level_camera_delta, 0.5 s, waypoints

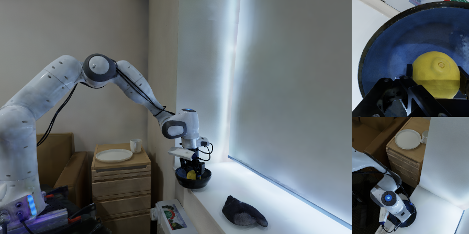R 90 442 960, 8 99 7, -72 1 69, 60. Camera 715, 0 14 99, 100 -1 0

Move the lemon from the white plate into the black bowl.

R503501503503498499528
